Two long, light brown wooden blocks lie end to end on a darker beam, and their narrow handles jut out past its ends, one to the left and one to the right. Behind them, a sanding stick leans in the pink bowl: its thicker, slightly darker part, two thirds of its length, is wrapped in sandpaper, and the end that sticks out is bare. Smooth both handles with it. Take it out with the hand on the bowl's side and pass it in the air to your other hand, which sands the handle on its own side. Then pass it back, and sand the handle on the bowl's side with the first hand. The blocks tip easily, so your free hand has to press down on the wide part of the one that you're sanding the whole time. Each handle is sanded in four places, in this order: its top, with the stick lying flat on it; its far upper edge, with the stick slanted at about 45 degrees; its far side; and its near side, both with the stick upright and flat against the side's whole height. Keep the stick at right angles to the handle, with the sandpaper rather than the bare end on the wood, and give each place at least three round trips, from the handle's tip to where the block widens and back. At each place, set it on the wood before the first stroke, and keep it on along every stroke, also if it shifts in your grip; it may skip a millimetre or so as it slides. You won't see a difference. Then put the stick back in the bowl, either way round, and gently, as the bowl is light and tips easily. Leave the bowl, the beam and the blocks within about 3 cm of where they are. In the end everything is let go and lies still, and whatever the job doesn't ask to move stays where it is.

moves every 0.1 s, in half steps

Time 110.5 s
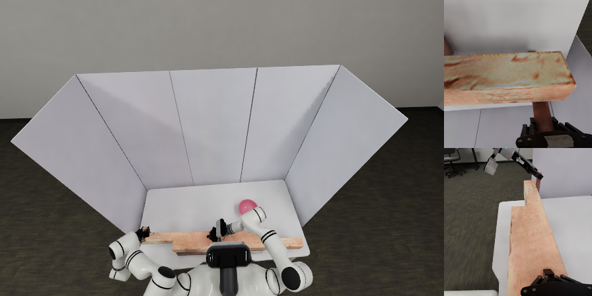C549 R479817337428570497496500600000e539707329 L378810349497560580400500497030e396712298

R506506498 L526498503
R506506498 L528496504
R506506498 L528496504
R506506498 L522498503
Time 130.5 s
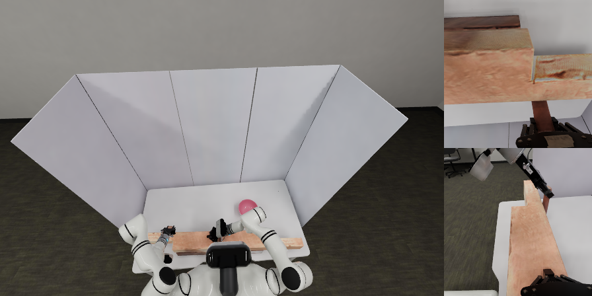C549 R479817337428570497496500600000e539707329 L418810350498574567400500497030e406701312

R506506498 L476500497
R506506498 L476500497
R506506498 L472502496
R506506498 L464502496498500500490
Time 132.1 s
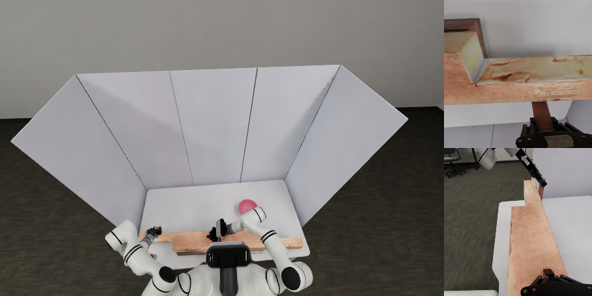C549 R479817337428570497496500600000e539707329 L396810349498575566400501497030e398696303

R506506498 L470500496
R506506498 L472500496
R506506498 L468500496498500502490
R506506498 L464500496
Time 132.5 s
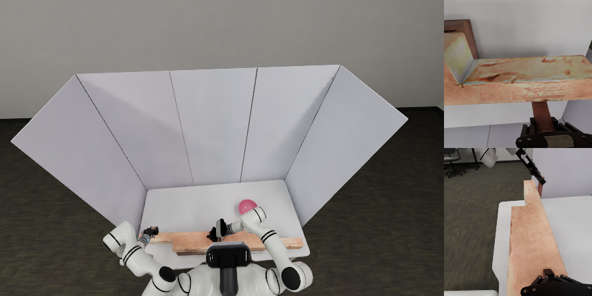C549 R479817337428570497496500600000e539707329 L391810349498575566400500497030e397695302

R506506498 L464500496
R506506498 L464500494
R506506498 L464500494
R506506498 L464500496
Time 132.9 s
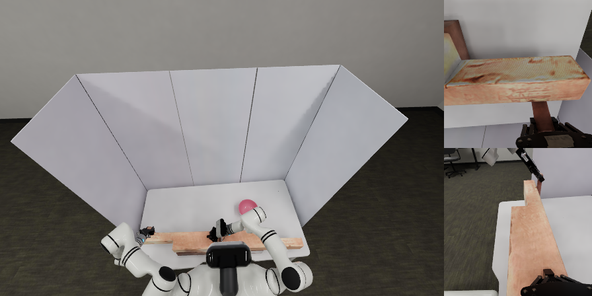C549 R479817337428570497496500600000e539707329 L385810349498575566400500497030e396696300

R506506498 L472500496498498500490
R506506498 L472500494
R506506498 L468500496
R506506498 L462500494
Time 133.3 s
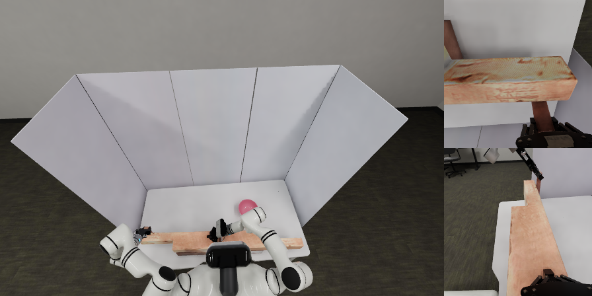C549 R479817337428570497496500600000e539707329 L380810348498576565400501496030e395696299

R506506498 L464500494
R506506498 L468502494
R506506498 L470502496
R506506498 L470502496498500500490
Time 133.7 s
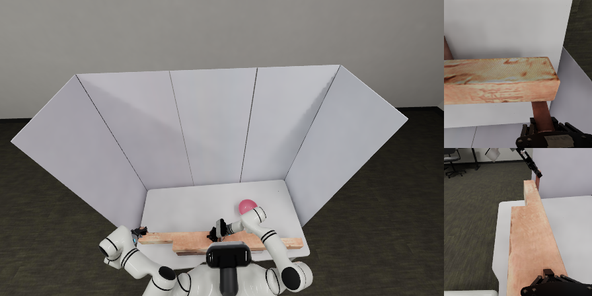C549 R479817337428570497496500600000e539707329 L373810348498576565400500496030e394697298

R506506498 L476502497
R506506498 L500502500496502502490
R506506498 L520502503
R506506498 L516500503
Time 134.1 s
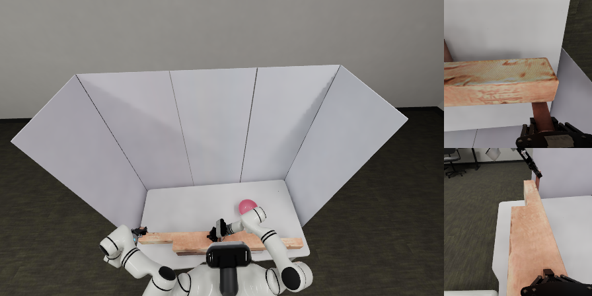C549 R479817337428570497496500600000e539707329 L374811348498577563400500498030e395697299

R506506498 L514498503
R506506498 L520498501
R506506498 L526498503498498500490
R506506498 L524498503
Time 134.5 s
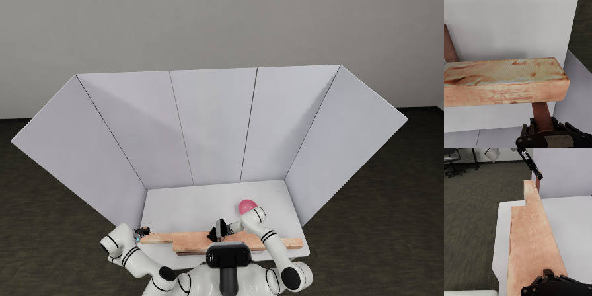C549 R479817337428570497496500600000e539707329 L378811348498578563400499497030e395695300

R506506498 L526498503
R506506498 L524498501
R506506498 L524498501
R506506498 L520498501
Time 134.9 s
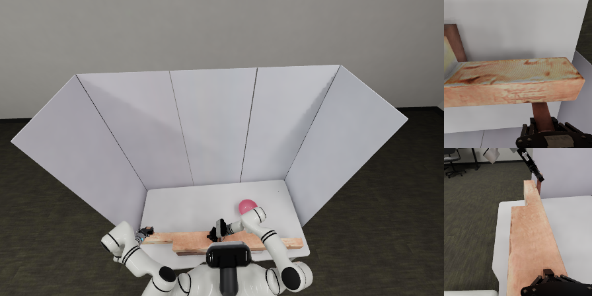C549 R479817337428570497496500600000e539707329 L383811348498578563400499497030e396694301

R506506498 L520498503
R506506498 L524498503
R506506498 L528498504
R506506498 L530498504500498498490
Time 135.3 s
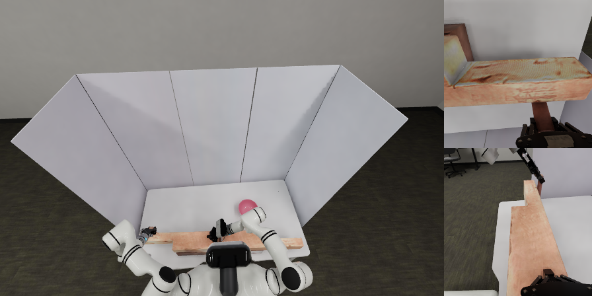C549 R479817337428570497496500600000e539707329 L389810348497578562400499497030e397693302

R506506498 L530498504
R506506498 L530500504
R506506498 L530500504
R506506498 L526500503
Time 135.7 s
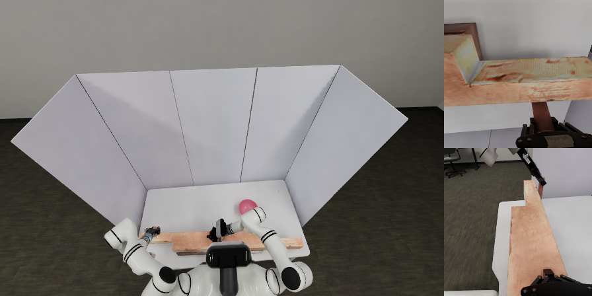C549 R479817337428570497496500600000e539707329 L394810349497578562400499497030e399693304

R506506498 L524500503498500498490
R506506498 L526500501
R506506498 L530500502
R506506498 L532500502
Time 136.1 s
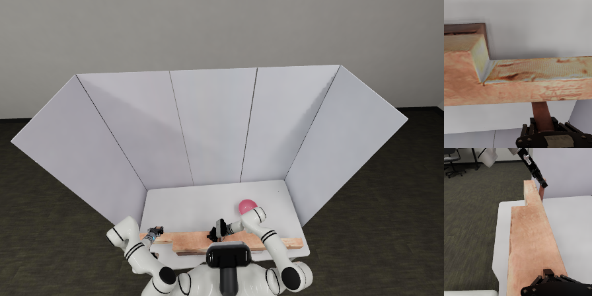C549 R479817337428570497496500600000e539707329 L400810349498579561400500497030e400692306

R506506498 L532500502
R506506498 L530500502
R506506498 L530500502
R506506498 L526500503
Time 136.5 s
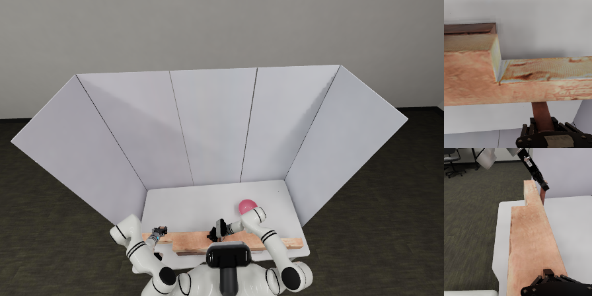C549 R479817337428570497496500600000e539707329 L406810349498579561400500497030e402693308

R506506498 L526500503
R506506498 L528500502
R506506498 L530500502
R506506498 L530500502
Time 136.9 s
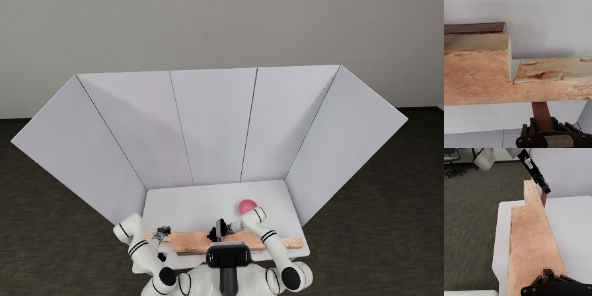C549 R479817337428570497496500600000e539707329 L411810349498579561400500497030e404694310

R506506498 L530500502
R506506498 L532502502
R506506498 L532502502e521504519
R506506498 L526500501498500500490e519502517
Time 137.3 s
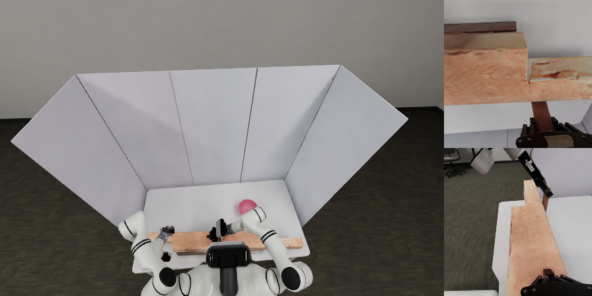C549 R479817337428570497496500600000e539707329 L417810350498579561400500497030e407695313

R506506498 L500500500
R506506498 L478500499
R506506498 L476500497
R506506498 L476500497
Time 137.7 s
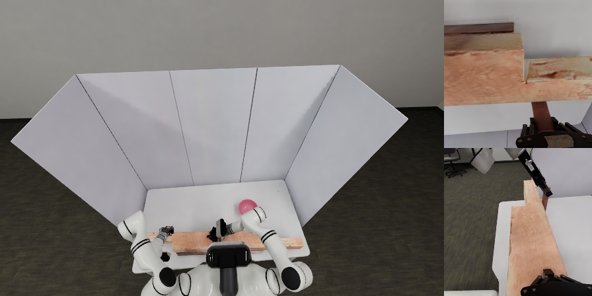C549 R479817337428570497496500600000e539707329 L416810349499579561400500497030e407694313

R506506498 L472500496
R506506498 L464500496
R506506498 L464500498498498500490
R506506498 L464500498
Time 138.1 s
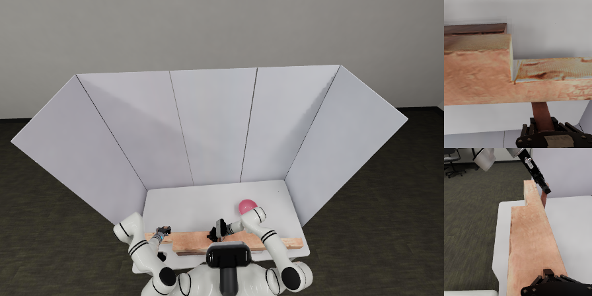C549 R479817337428570497496500600000e539707329 L410810349499580560400501497030e404693310

R506506498 L462500496
R506506498 L464500496
R506506498 L470500496
R506506498 L470500496
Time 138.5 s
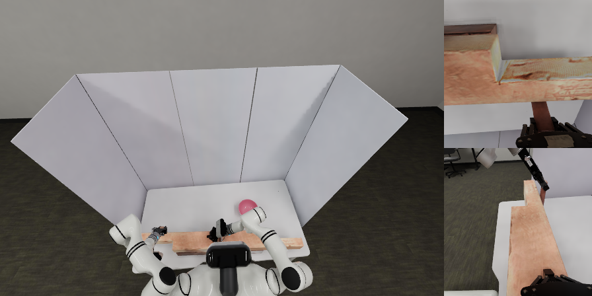C549 R479817337428570497496500600000e539707329 L405810349499580560400501497030e402692308

R506506498 L468500496
R506506498 L464500496498498502490
R506506498 L464500496
R506506498 L464500496
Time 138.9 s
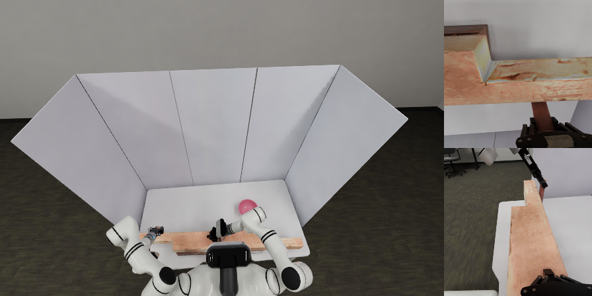C549 R479817337428570497496500600000e539707329 L400810349499580560400501497030e400691306

R506506498 L464500496
R506506498 L464500496
R506506498 L470500496
R506506498 L470500496
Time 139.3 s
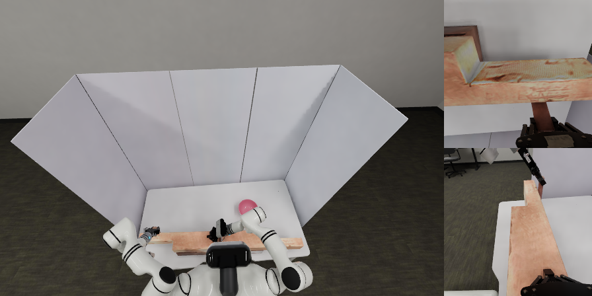C549 R479817337428570497496500600000e539707329 L393810348498580560400500497030e398691303

R506506498 L470500498
R506506498 L466500498
R506506498 L466500496498500502490
R506506498 L464498496
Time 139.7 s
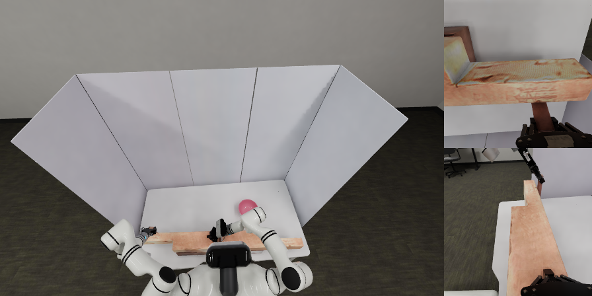C549 R479817337428570497496500600000e539707329 L388811348498581559400500497030e397691302

R506506498 L464498496e489498483
R506506498 L466500496
R506506498 L470500494
R506506498 L472500496
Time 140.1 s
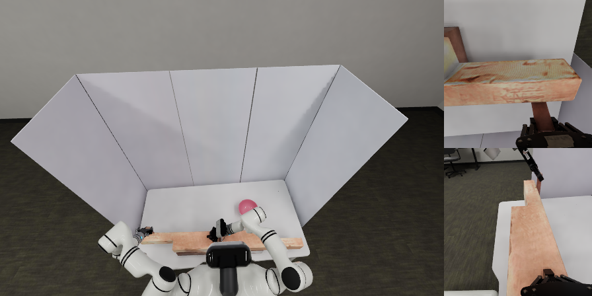C549 R479817337428570497496500600000e539707329 L382810348498581559400500497030e395691299

R506506498 L474500497
R506506498 L476500495
R506506498 L480500497
R506506498 L480500497498498500490
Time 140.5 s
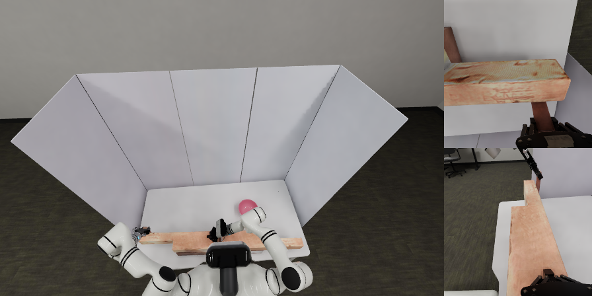C549 R479817337428570497496500600000e539707329 L378810348498581559400500496030e395692299

R506506498 L482502497
R506506498 L484502497
R506506498 L486502495
R506506498 L488502495
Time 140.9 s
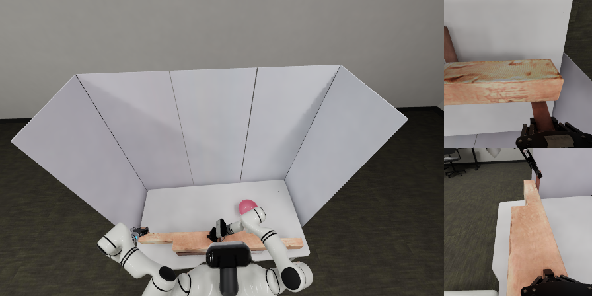C549 R479817337428570497496500600000e539707329 L375810348498581559400500496030e395692298

R506506498 L490502497
R506506498 L490502497
R506506498 L490502497
R506506498 L492502496
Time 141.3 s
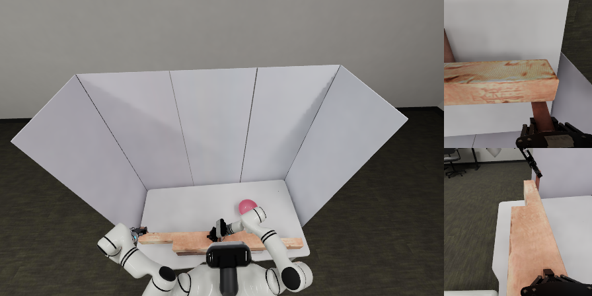C549 R479817337428570497496500600000e539707329 L374810348498581558400500496030e395693298

R506506498 L494502496
R506506498 L492502498
R506506498 L492502498
R506506498 L494502498
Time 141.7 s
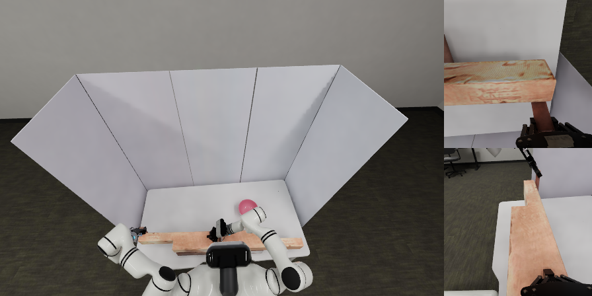C549 R479817337428570497496500600000e539707329 L373810348498581558400500496030e395693298

R506506498 L494502498
R506506498 L492500496
R506506498 L494500496
R506506498 L492502498
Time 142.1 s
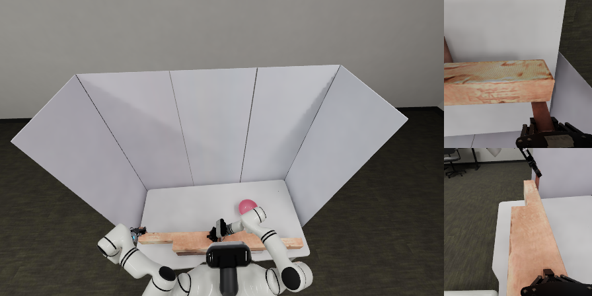C549 R479817337428570497496500600000e539707329 L372810348498581558400500496030e394694298

R506506498 L492502498
R506506498 L494502498
R506506498 L494502498
R506506498 L494500498
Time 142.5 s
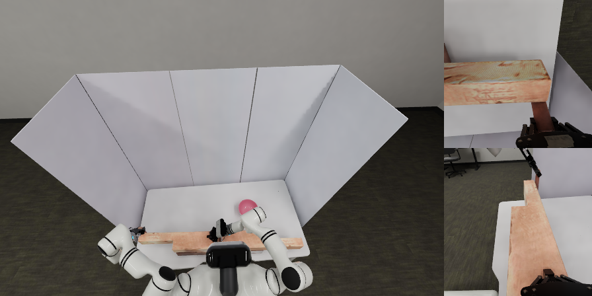C549 R479817337428570497496500600000e539707329 L371810348498581558400500496030e394694298

R506506498 L498500496
R506506498
R506506498
R506506498 L496500498
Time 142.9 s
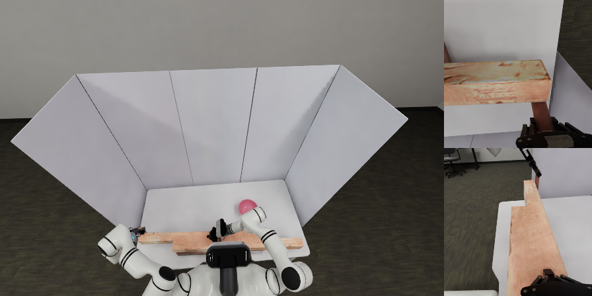C549 R479817337428570497496500600000e539707329 L371810348498581558400500496030e394694298

R506506498 L496500498
R506506498
R506506498
R506506498
R506506498
R506506498
R506506498
R506506498
R506506498
R506506498 L496498506
R506506498 L491494514
